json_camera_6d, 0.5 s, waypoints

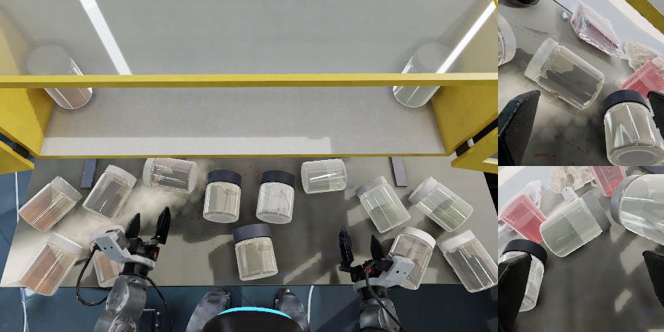R 235 150 702, -2 -81 59, 86 29 43, 82. L -208 105 701, 10 -83 55, 84 -23 -50, 82. Camera 805, 0 -41 -91
{"right": {"position": [0.235, 0.150, 0.702], "rotation": [0.516, -0.516, -0.684, 0.856, 0.288, 0.429], "gripper": 0.082}, "left": {"position": [-0.208, 0.105, 0.701], "rotation": [-0.539, -0.512, -0.669, 0.836, -0.227, -0.500], "gripper": 0.082}}

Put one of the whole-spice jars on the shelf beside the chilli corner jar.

{"right": {"position": [0.233, 0.089, 0.736], "rotation": [0.883, -0.351, -0.313, 0.463, 0.760, 0.456], "gripper": 0.082}, "left": {"position": [-0.224, 0.068, 0.747], "rotation": [-0.877, -0.357, -0.320, 0.478, -0.714, -0.512], "gripper": 0.082}}
